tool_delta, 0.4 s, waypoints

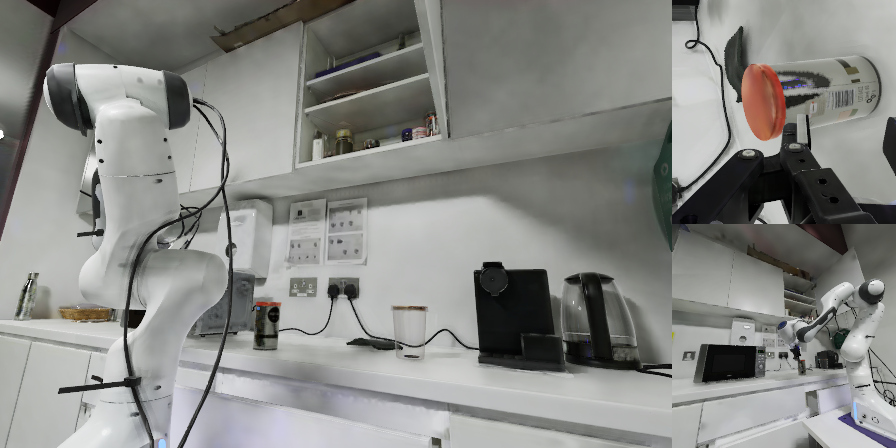R -340 -23 960, 83 53 16, -52 85 -11, 45. Camera 529, -1 -25 97, 100 -3 0

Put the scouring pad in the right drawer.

R496389580489484490489
